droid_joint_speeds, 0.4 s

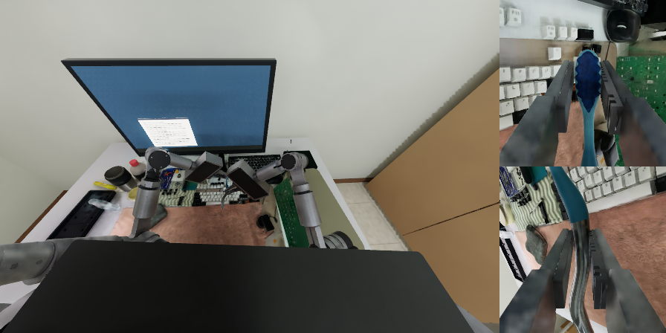R joints 133 -113 -100 -75 28 98 48, 455 95 144, 8 68 -72, -25 -69 -68, 11. L joints -109 -100 110 -113 -30 99 -45, 544 105 131, 26 -67 -70, 6 -71 70, 16. Torso joints 568. Base. Head 0 50. Camera 145 -3 666, 66 1 -75, 3 -100 1

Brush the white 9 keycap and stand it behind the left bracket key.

[-0.23, -0.05, -0.13, -0.41, -0.05, 0.18, 0.17, 1.00, -0.06, -0.02, 0.20, 0.06, 0.24, 0.08, -0.11, 1.00, 0.000, 0.000, 0.000, 0.000, 0.00, 0.00]
